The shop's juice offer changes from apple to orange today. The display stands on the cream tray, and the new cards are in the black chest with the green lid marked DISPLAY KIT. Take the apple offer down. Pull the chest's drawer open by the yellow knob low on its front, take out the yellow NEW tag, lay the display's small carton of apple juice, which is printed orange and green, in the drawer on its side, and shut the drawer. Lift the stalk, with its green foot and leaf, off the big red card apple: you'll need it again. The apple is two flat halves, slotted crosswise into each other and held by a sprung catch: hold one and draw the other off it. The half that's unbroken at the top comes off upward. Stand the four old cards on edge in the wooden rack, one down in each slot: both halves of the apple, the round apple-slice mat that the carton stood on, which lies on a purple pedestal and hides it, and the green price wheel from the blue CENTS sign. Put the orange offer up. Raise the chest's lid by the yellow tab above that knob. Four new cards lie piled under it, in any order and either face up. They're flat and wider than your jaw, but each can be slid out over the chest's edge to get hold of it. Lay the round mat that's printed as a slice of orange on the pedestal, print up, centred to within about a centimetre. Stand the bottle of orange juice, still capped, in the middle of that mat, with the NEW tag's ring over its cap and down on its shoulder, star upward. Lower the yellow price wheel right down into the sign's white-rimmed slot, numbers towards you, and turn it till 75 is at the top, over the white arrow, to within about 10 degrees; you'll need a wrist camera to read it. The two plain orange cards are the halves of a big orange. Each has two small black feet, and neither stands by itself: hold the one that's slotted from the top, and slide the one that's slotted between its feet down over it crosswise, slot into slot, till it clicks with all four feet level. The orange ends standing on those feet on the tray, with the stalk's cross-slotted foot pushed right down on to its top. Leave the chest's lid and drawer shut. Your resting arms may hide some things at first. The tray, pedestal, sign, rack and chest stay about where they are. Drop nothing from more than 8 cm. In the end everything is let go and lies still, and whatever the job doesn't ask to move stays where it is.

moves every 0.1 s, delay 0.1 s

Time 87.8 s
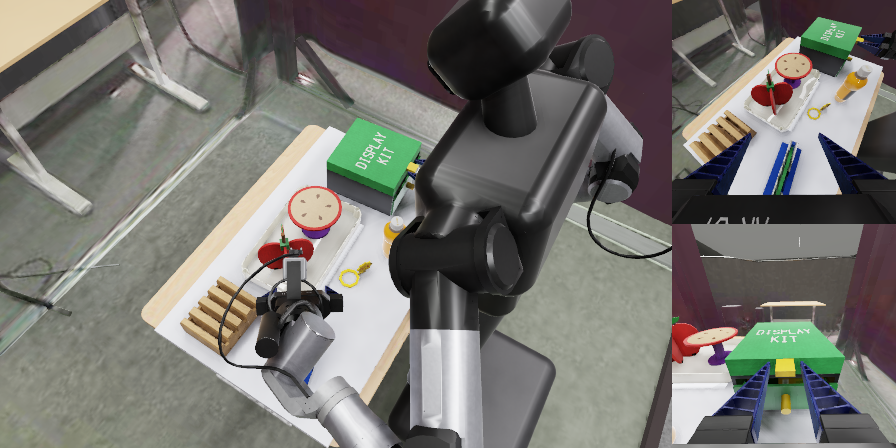C556 R549761470413502549549500587040e639698416 L479741370497564577600500504103e525677271

R502503497499500499488
R502503498
R502503498
R502503498
R502503498500500499506
R502503498
R502503498
R502503498
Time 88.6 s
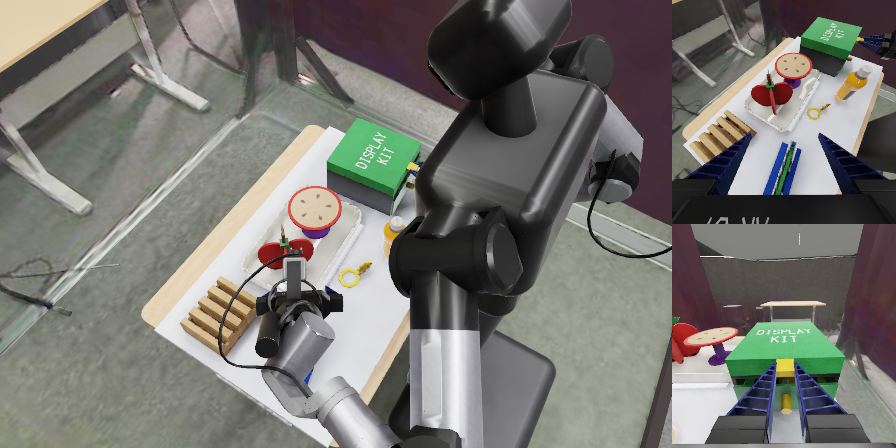C556 R549761470413502549549500587026e640698416 L479741370497564577600500504103e525677271

R502503498
R501503498
R501503498
R501503499
R501503499
R501503499
R501503499
R501503499
R501503499
R499493499
R498483500
R493466503
R488454507
